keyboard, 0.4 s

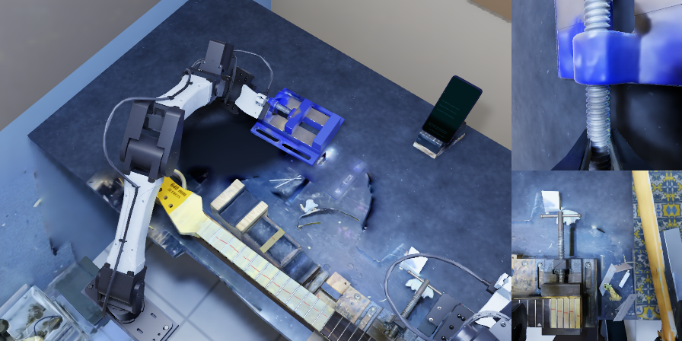R 327 845 180, 26 90 36, 78 2 -62, 98. L 1 1115 837, 61 71 37, -41 67 -61, 13. Camera 1150, 0 88 48, 100 0 0

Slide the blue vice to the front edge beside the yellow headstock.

L> a51 r1 w20 q2 x13
